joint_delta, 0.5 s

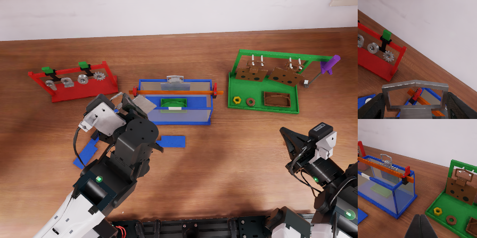R joints -38 33 29 -25 -65 -27, 233 -238 252, 85 48 -21, 50 -87 0, 0. L joints -41 61 48 -18 -54 -52, 311 169 281, 90 30 -30, 41 -80 43, 53. Camera 72 27 797, 35 -1 -94, -4 -100 0

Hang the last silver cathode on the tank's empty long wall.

L454539473677492704459
